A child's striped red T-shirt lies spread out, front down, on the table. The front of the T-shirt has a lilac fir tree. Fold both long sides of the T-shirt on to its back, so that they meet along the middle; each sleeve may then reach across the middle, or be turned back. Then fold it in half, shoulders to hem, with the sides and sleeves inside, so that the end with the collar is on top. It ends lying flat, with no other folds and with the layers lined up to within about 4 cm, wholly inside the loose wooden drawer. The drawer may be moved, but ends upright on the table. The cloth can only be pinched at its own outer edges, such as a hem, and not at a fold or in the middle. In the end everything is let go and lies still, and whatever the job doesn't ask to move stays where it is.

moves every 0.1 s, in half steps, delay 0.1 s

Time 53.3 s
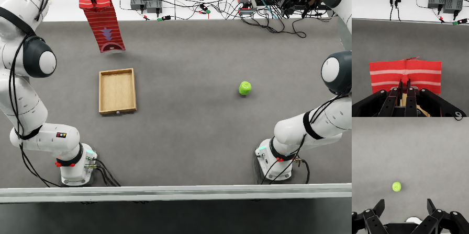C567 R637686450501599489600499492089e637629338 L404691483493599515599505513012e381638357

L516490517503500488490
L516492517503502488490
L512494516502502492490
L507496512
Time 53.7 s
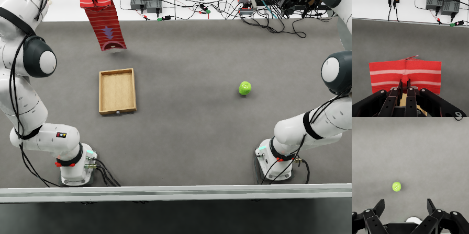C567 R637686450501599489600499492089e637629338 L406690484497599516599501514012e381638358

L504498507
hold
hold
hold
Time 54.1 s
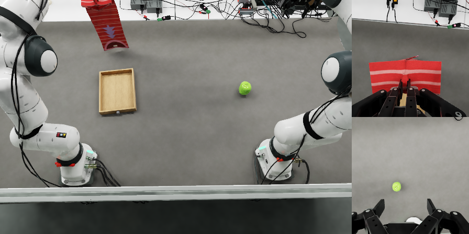C567 R637686450501599489600499492089e637629338 L407690486498599516599500513012e381639359

L499500496
L499500496
L499500496
L499500496
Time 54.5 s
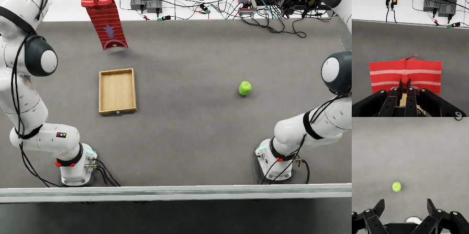C567 R637686450501599489600499492089e637629338 L407690486498599516599500512012e381639359

L499500496
L499500496
L499500496
L499500496
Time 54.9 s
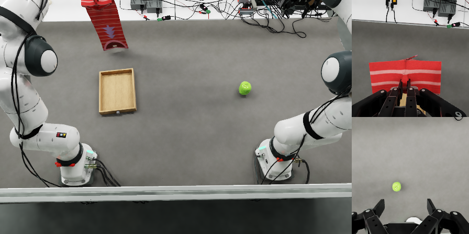C567 R637686450501599489600499492089e637629338 L407690486498599516599500512012e381639359

L499500496
L499500496
L499500496
L499500496
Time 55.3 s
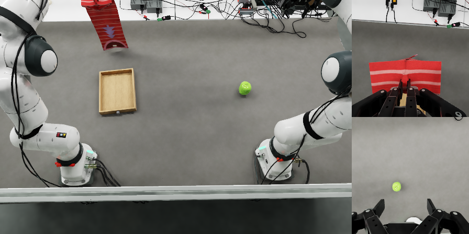C567 R637686450501599489600499492089e637629338 L407690486498599516599500512012e381639359

L499500496
L499500496
L499500496
hold
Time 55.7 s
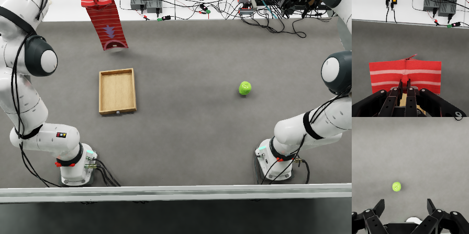C567 R637686450501599489600499492089e637629338 L407690486498599516599500512012e381639359

hold
hold
hold
hold
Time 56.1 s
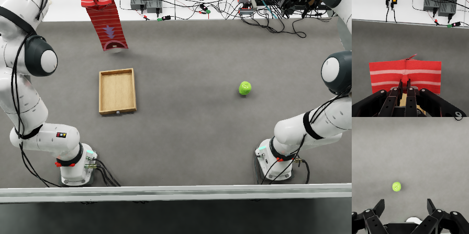C567 R637686450501599489600499492089e637629338 L406690485498599516599500512012e381639359

hold
hold
hold
hold
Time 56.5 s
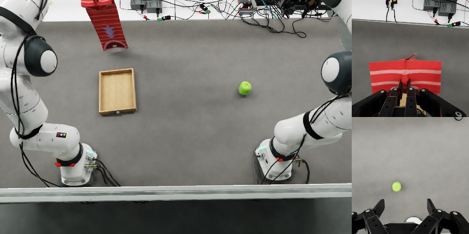C567 R637686450501599489600499492089e637629338 L406690485498599516599500512012e381639358

hold
hold
hold
hold
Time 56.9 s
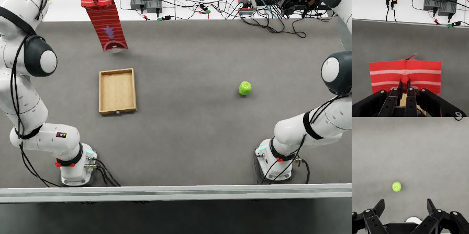C567 R637686450501599489600499492089e637629338 L406690485498599516599500512012e381639358

hold
hold
hold
hold
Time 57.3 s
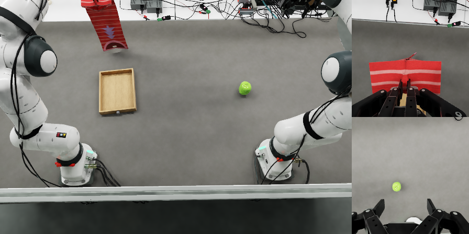C567 R637686450501599489600499492089e637629338 L406690485498599516599500512012e381639358

hold
hold
hold
hold
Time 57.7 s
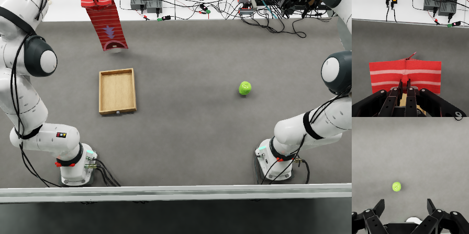C567 R637686450501599489600499492089e637629338 L406690485498599516599500512012e381639358

hold
hold
hold
hold
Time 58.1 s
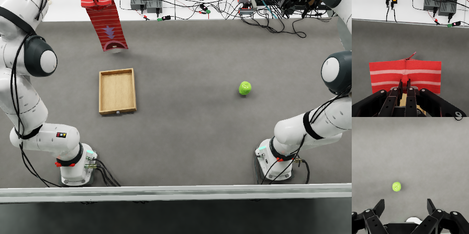C567 R637686450501599489600499492089e637629338 L406690485498599516599500512012e381639358

hold
hold
hold
hold
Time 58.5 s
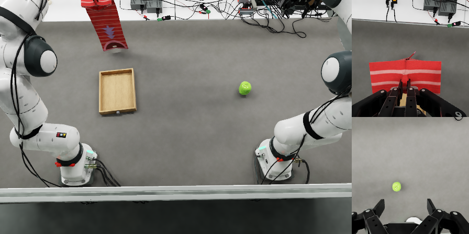C567 R637686450501599489600499492089e637629338 L406690485498599516599500512012e381639358

hold
hold
hold
hold
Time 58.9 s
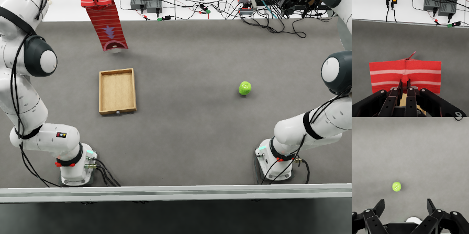C567 R637686450501599489600499492089e637629338 L406690485498599516599500512012e381639358

hold
hold
hold
hold
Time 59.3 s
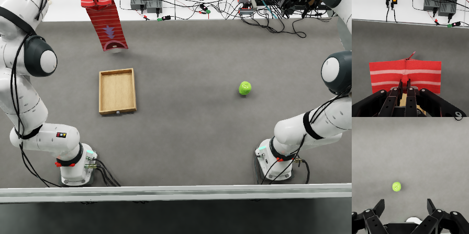C567 R637686450501599489600499492089e637629338 L406690485498599516599500512012e381639358

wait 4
L502510486
L504518470
L508538440496500499490
L509550411
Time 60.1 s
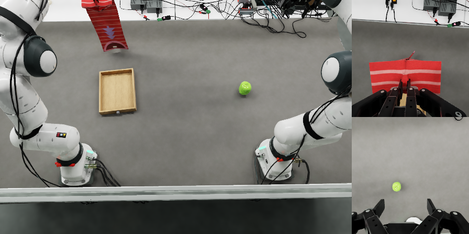C567 R637686450501599489600499492089e637629338 L407692484498599516599500512012e380637356

L513568379492498498490
L515584357492498498490
L514598344492496498490
L513606342492496498490
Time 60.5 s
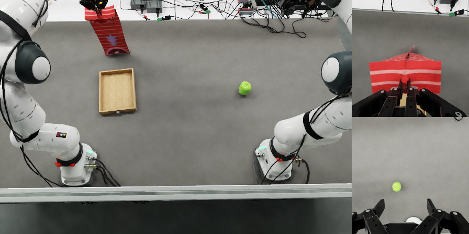C567 R637686450501599489600499492089e637629338 L410704469499599512599500511012e380632345

L510612345494496498490
L510616354494498498490
L510620362494498498490
L512622369
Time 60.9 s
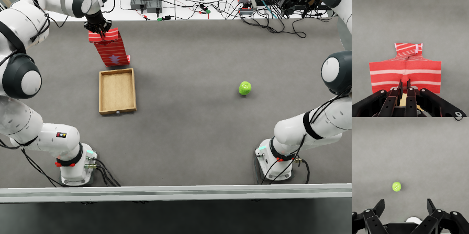C567 R637686450501599489600499492089e637629338 L411720452499600508599500512012e379628333

L514624376496498499490
L517624380
L517622382496498499490
L519620383
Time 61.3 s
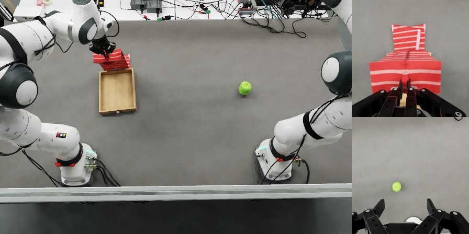C567 R637686450501599489600499492089e637629338 L412741435499600505599500512012e380627327

L518620385496498499490
L518618387496500499490
L518618387
L520620392497500497490
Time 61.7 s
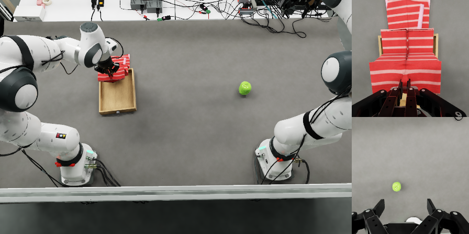C567 R637686450501599489600499492089e637629338 L414761419499600503599501512012e380627326

L522618402
L523618413495498497490
L522608431
L521600445
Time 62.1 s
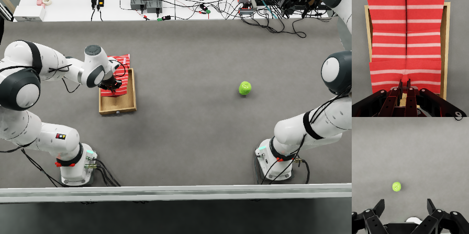C567 R637686450501599489600499492089e637629338 L415780403501600502599499513012e382628330

L518584463
L517570476
L514552485
L512538493
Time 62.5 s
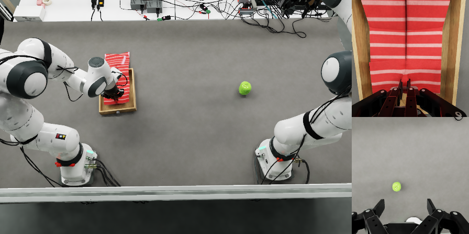C567 R637686450501599489600499492089e637629338 L416789399501600501599499514012e383630338

L509524498
L508514500
L508508502
L508506502
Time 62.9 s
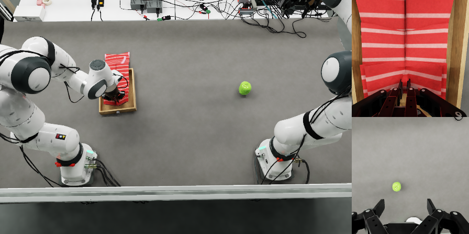C567 R637686450501599489600499492089e637629338 L416793398502600501599498514012e384631342

L508506502
L508506502
L508506502
L504506501
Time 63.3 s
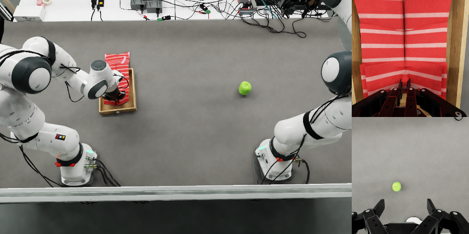C567 R637686450501599489600499492089e637629338 L417793398501600501599499513012e384631343

L502504501
L498504499
L497504497
L497504495
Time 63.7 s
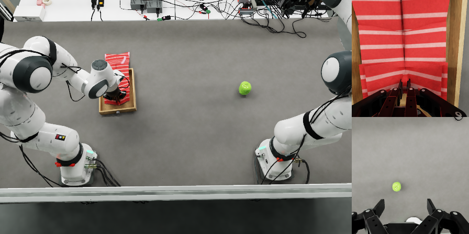C567 R637686450501599489600499492089e637629338 L418793399501600501599499513012e384632343

L497504495
L497504495
L497502495
L497502495
L497502495
L497502495498500501517
L497502495498500501517
L497502495498500501517
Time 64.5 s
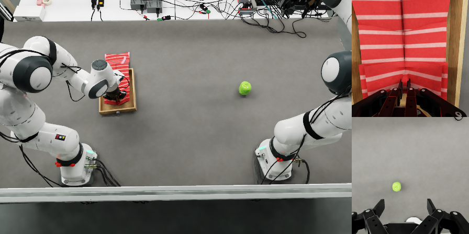C567 R637686450501599489600499492089e637629338 L417793399501600501599499513020e385632344

L499502496498500501507
L501496502
L501494504
L501494504
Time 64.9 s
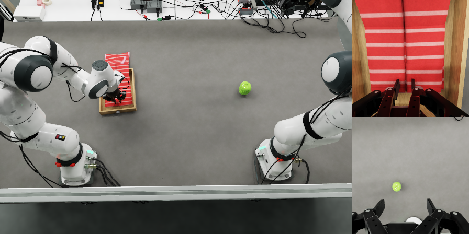C567 R637686450501599489600499492089e637629338 L417794398500600500599500513029e385632344

L501494504
L501494504
L501494504
L501494502
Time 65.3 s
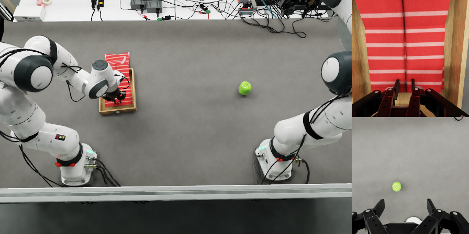C567 R637686450501599489600499492089e637629338 L417794398500600499599500513029e385632344

L501470502
L501448502
L501404513502506499500
L496366524502512499500
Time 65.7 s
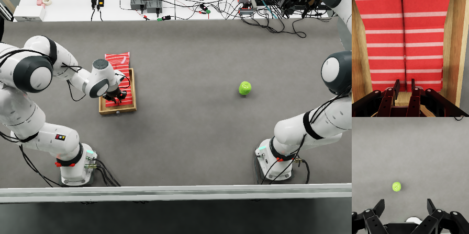C567 R637686450501599489600499492089e637629338 L418792398500600498599501513029e384631342

L488360567504532499500
L484368606507548498500
L484406639505562497500
L487446658501568496500
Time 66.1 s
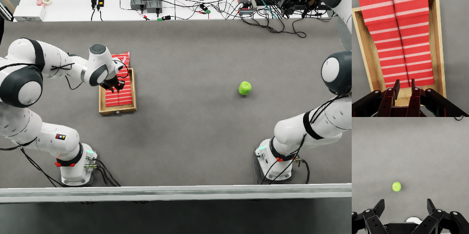C567 R637686450501599489600499492089e637629338 L417772411498600501600502493029e382628332

L488476671497574497500
L490498679497578497500
L492508686494580498500
L495510689494580498500
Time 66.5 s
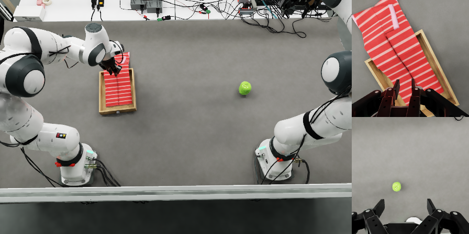C567 R637686450501599489600499492089e637629338 L414766435500600502590501457029e381631342

L497510690496580499500
L497508692496580499500
L497516690498580499500
L497526690499580498500
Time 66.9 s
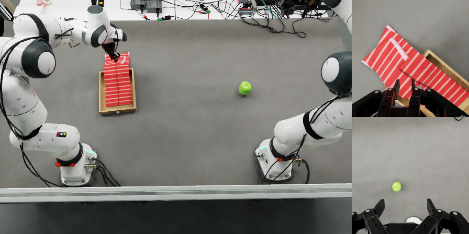C567 R637686450501599489600499492089e637629338 L412767461499600500567501425029e380641361

L501536676499574498500
L503544662497568497500
L506542632497554495500
L509534608499544496500
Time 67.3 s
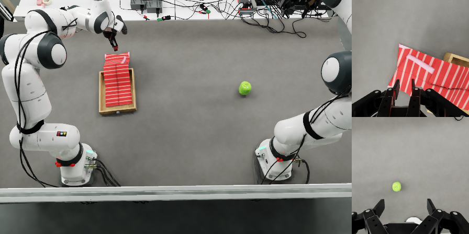C567 R637686450501599489600499492089e637629338 L410772483498600500538500408029e380654376

L510520571500528494500
L510506542499518496500
L509496521499512496500
L508490510501510496500
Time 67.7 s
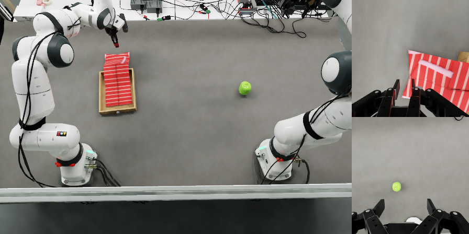C567 R637686450501599489600499492089e637629338 L410775491498600499530500405029e380663383

L508490508501508496500
L507492506501508496500
L505496503501506496500
L501498502
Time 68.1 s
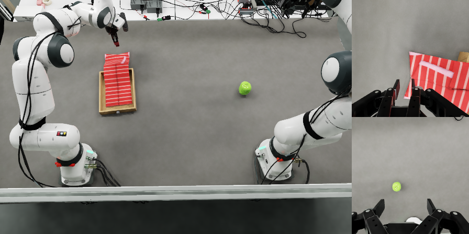C567 R637686450501599489600499492089e637629338 L411774492499600500527500404029e380664383

hold
hold
hold
L502502499
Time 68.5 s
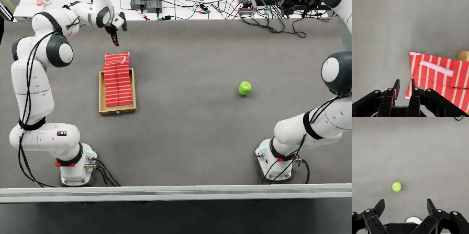C567 R637686450501599489600499492089e637629338 L411774492500600500526500403029e379664384

L502502499
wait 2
L520526501
L537550502500496500500
L541554503
L541562509
L534560513502494501500
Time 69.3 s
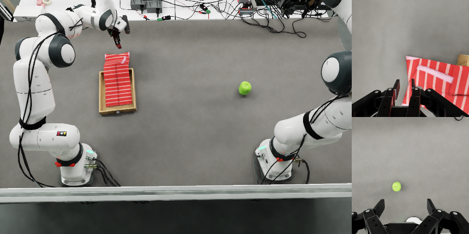C567 R637686450501599489600499492089e637629338 L416781490501600498525498403029e381667385

L524554517503494503500
L518546517503492503500
L510538517505494503500
L506530518505494505500
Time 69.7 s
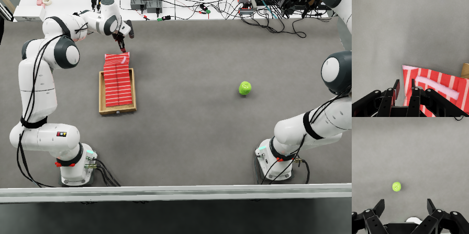C567 R637686450501599489600499492089e637629338 L420789490502600497526497403029e382672387

L500524516505494505500
L498520516505494505500
L500518516505494505500
L498518514505494505500
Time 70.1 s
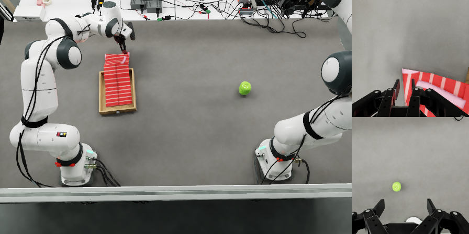C567 R637686450501599489600499492089e637629338 L420792490502600497526497403029e383674389

L500520515505494505500
L498516514505494505500
L498510514505494505500
L498504514505496505500
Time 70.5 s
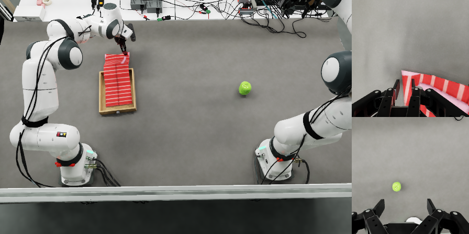C567 R637686450501599489600499492089e637629338 L420795490502600497526497404029e383676389

L498500514505496505500
L498500514505496505500
L499500512505496505500
L499502510505496503500
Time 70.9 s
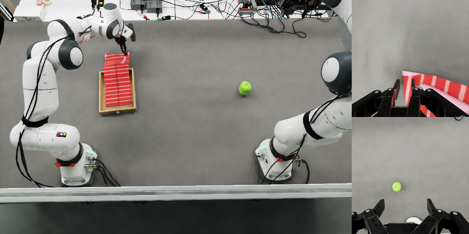C567 R637686450501599489600499492089e637629338 L420795491502600498527498404029e383676389

L500502506
L499502504
hold
hold
